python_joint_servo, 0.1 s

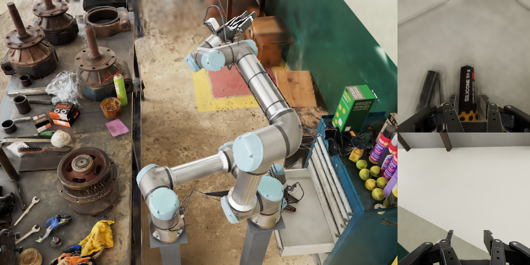R joints 105 -97 84 -50 155 -88, 485 -206 1403, 42 -83 37, -87 -25 43, 56. L joints 17 8 50 -158 -107 -122, 287 -502 218, -23 -25 -94, -74 67 0, 48. Camera -790 202 2138, 67 -10 -73, -15 -99 0
right.servo_j([1.831, -1.694, 1.466, -0.868, 2.704, -1.527])
right.gripper.move(0.056)
left.servo_j([0.305, 0.131, 0.874, -2.754, -1.869, -2.121])
left.gripper.move(0.048)

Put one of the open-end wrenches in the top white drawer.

left.servo_j([0.317, 0.008, 1.021, -2.776, -1.871, -2.109])
